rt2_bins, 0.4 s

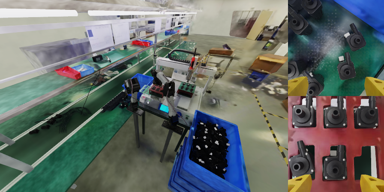R 347 103 363, 50 -1 -87, 1 -100 3, 51. L 181 442 197, 36 27 -89, 61 -79 1, 58. Camera -639 -262 1052, 66 38 -64, 50 -87 0

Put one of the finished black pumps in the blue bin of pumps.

0 128 128 120 127 131 126 122 133 123 104 127 129 140 98
